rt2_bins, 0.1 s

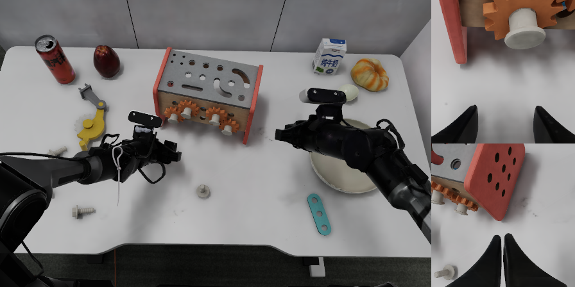R 331 -169 201, 52 34 -78, 16 -94 -31, 0. L 353 112 48, 54 -31 -79, -27 -94 19, 44. Camera -2 -5 851, 41 -1 -91, 3 -100 3

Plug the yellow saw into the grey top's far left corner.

0 122 124 127 124 125 130 255 130 135 129 128 124 132 142
